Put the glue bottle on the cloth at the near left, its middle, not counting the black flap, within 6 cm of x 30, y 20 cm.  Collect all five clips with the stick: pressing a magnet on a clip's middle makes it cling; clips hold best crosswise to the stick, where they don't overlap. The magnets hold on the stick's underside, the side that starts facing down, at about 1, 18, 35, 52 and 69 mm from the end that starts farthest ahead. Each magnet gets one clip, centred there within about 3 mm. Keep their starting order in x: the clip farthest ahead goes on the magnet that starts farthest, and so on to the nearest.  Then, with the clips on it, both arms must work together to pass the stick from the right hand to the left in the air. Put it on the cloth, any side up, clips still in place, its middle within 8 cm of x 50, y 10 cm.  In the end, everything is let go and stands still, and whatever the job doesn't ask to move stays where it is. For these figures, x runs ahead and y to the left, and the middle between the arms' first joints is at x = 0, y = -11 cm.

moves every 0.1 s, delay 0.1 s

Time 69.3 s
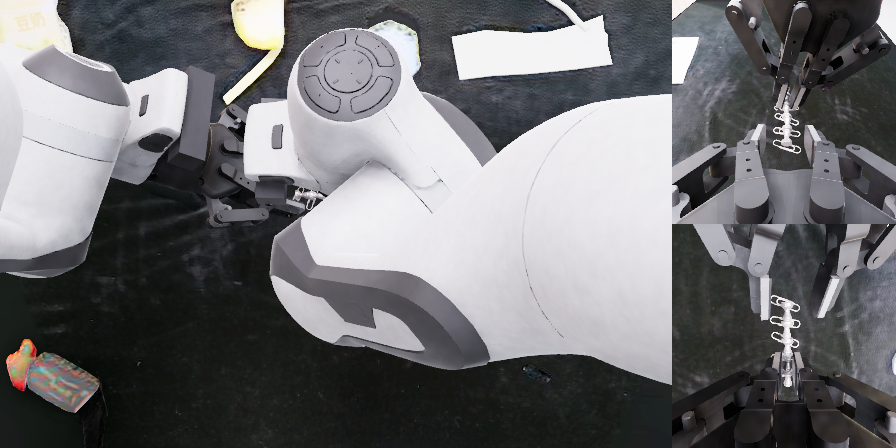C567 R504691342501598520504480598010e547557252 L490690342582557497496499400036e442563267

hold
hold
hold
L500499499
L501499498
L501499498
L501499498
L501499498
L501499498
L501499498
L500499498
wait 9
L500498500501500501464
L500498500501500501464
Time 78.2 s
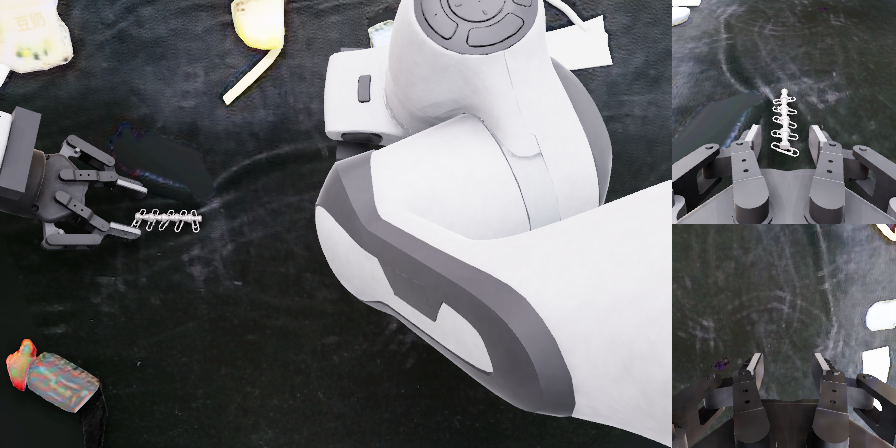C567 R521671341501598521504479598044e552550233 L442712345582557497496500400044e426580285

hold
hold
hold
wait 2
L499496500
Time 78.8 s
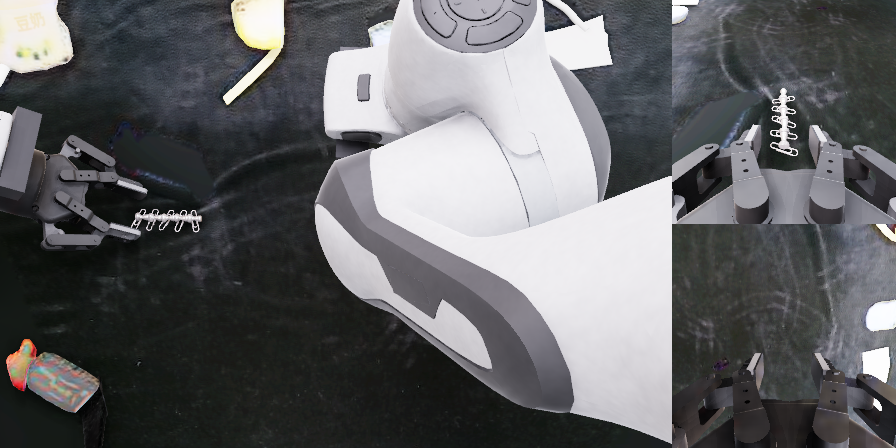C567 R521671341501598521504479598044e552550233 L442712345582557496495500400044e426580285

L498494500
L494486500
L490478500
L484466499
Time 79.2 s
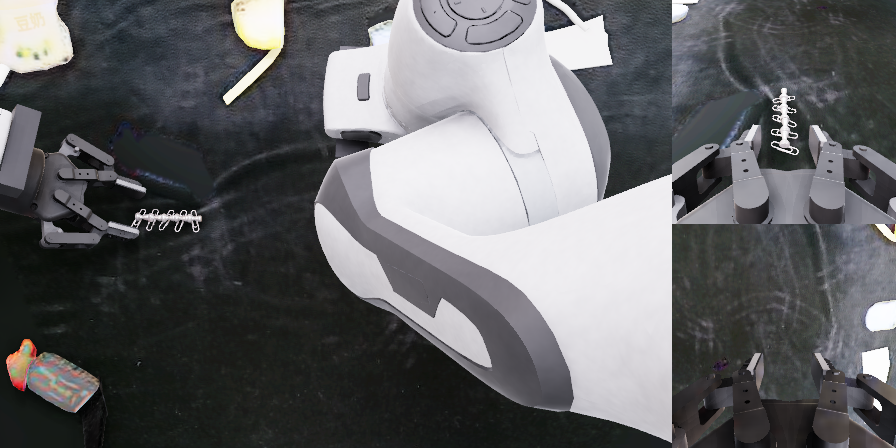C567 R521671341501598521504479598044e552550233 L441712345581558496495499400044e426579284

L479456498
L477451497
L476452496
L482460496
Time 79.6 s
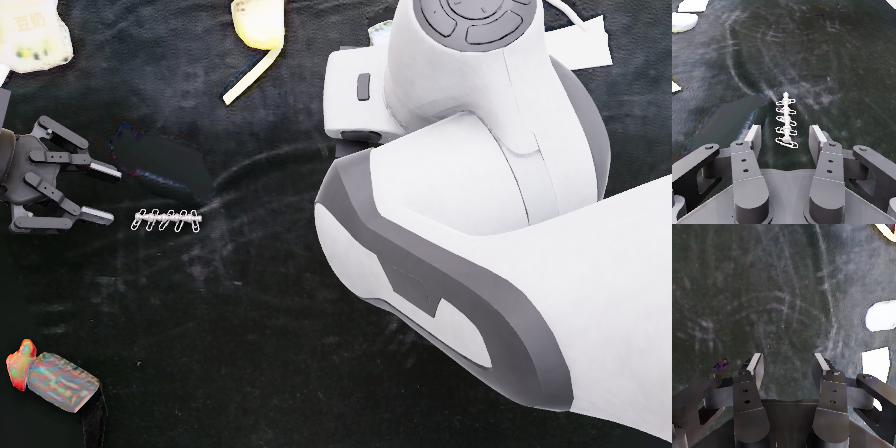C567 R521671341501598521504479598044e552550233 L435702346581559496495499400044e424575281

L487469495
L495481495
L500489495
L503493495
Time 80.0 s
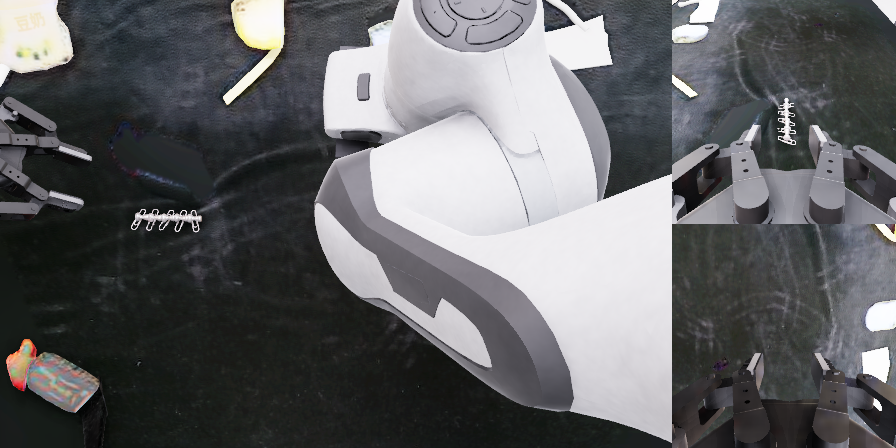C567 R521671341501598521504479598044e552550233 L430695347581559497496500400044e422571277

L503494495
L503494495
L502495495
L501496497
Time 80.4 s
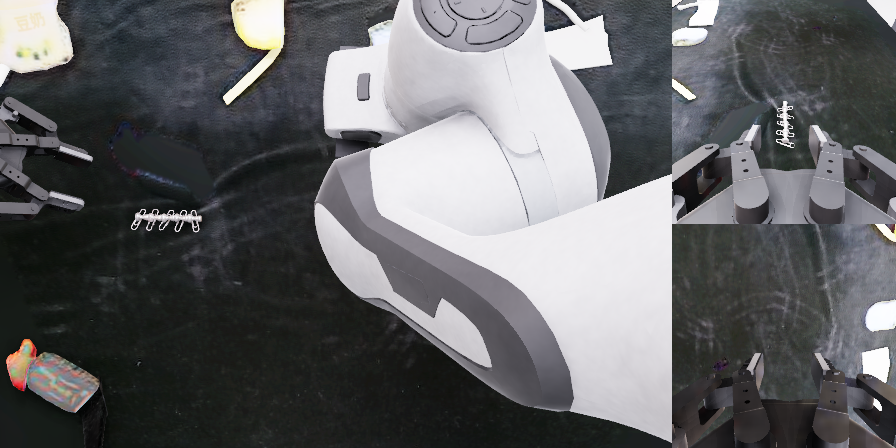C567 R521671341501598521504479598044e552550233 L430694346582558496496499400044e422571277

L501497498
L501498498
L502498499
L502499499
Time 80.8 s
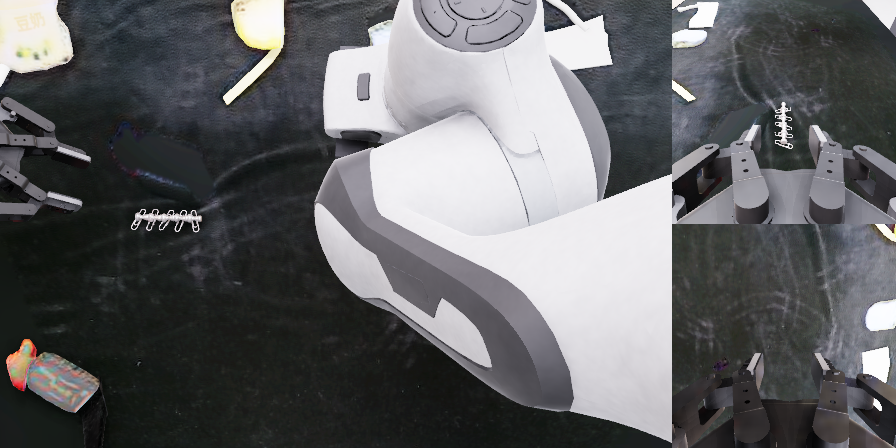C567 R521671341501598521504479598044e552550233 L430693346582557496496499400044e422571276

hold
hold
hold
hold
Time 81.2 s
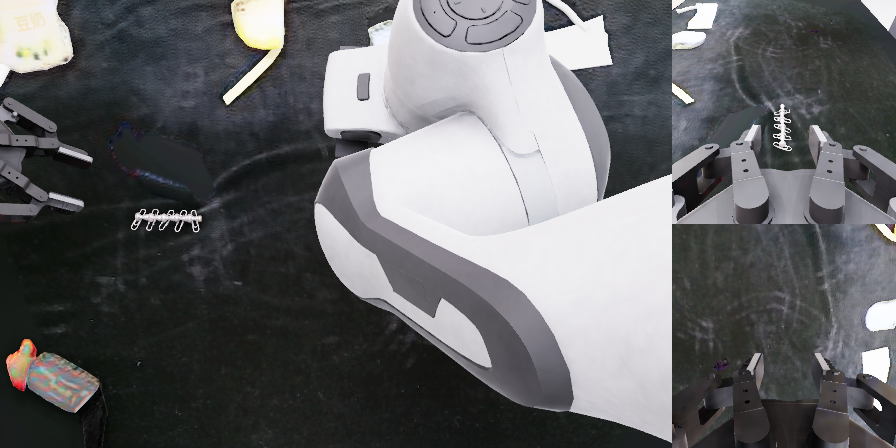C567 R521671341501598521504479598044e552550233 L431693345582557496495499400044e423571276

hold
hold
hold
hold
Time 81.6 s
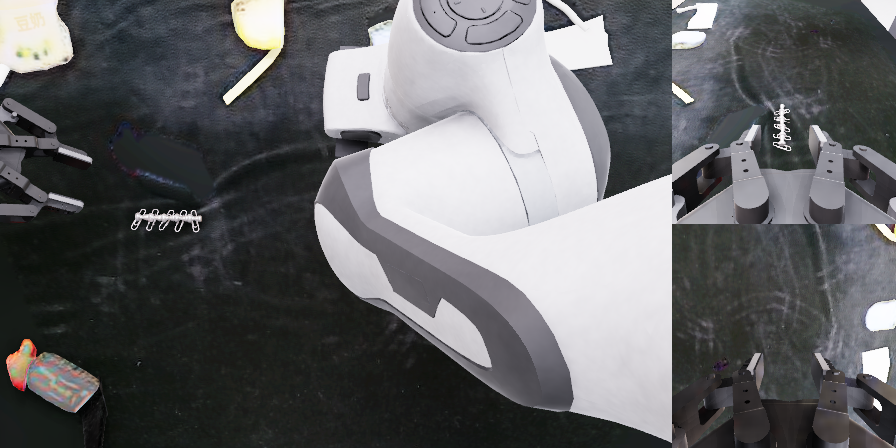C567 R521671341501598521504479598044e552550233 L431693345582557496495499400044e423571276

hold
hold
hold
hold
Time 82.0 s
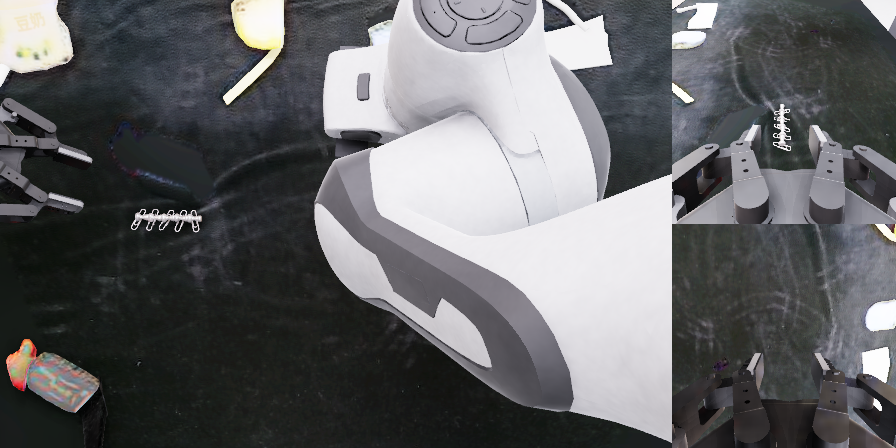C567 R521671341501598521504479598044e552550233 L431693345582557496496499400044e423571276

hold
hold
hold
hold
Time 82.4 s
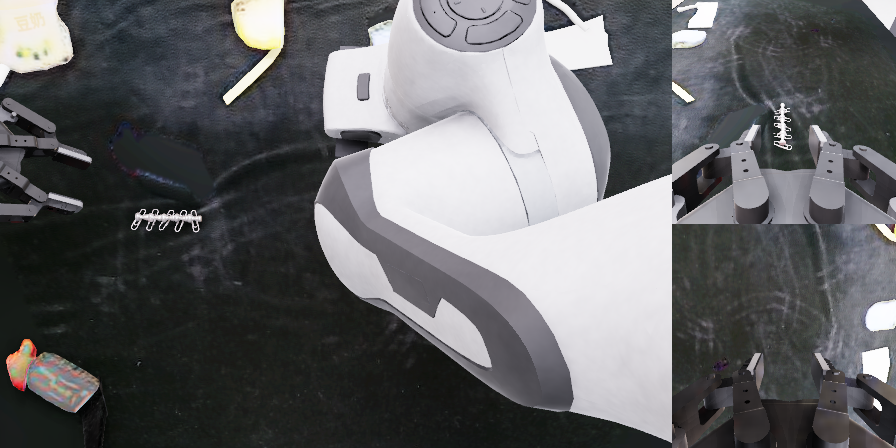C567 R521671341501598521504479598044e552550233 L431693345582557496496499400044e423571276

done
